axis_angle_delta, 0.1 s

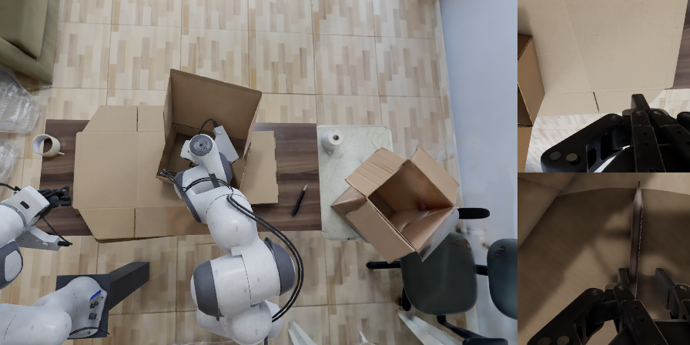R 510 -202 72, 1 -3 -100, -90 -45 0, 31. L 384 226 326, 43 -11 -90, 13 99 -6, 0. Camera 293 -276 1250, 15 -10 -98, -2 -99 10

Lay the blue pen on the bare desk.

right position: 0.6 0.2 -0.4; rotation: -0.62 -0.27 -0.73 0.6; gripper: 3.1
left position: 0.0 0.0 0.0; rotation: -0.73 -0.46 0.50 0.1
